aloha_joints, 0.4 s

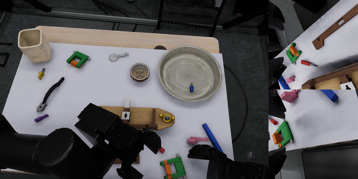R joints -65 -84 90 -154 125 -49 -7, 216 -134 50, 10 49 -86, -98 22 1, 71. L joints -46 38 -66 -149 167 -68 83, 215 -15 125, -22 -45 -87, 87 -49 3, 66. Camera 155 21 759, 41 3 -91, 7 -100 0
[-0.810, 0.671, -1.155, -2.598, 2.912, -1.192, 1.443, 0.80, -1.137, -1.465, 1.578, -2.681, 2.180, -0.847, -0.120, 0.86]

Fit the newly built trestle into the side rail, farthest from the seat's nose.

[-0.810, 0.671, -1.155, -2.598, 2.912, -1.192, 1.443, 0.81, -1.171, -1.429, 1.589, -2.652, 2.396, -0.814, -0.384, 0.97]
